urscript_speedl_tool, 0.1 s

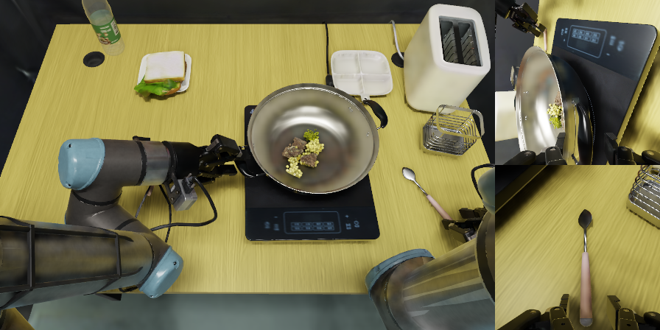R 454 729 252, -22 89 40, 87 0 49, 46. L -22 626 339, 75 58 32, -53 82 -22, 46. Camera 758, 0 88 47, 100 0 0

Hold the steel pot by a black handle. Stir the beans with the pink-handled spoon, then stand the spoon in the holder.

speedl(in_tool([-0.002, -0.001, 0.011, 0.00, 0.00, 0.00]), a=5) # right
rq_move(121) # right
speedl(in_tool([0.000, -0.001, 0.006, 0.00, 0.00, 0.00]), a=5) # left
rq_move(122) # left
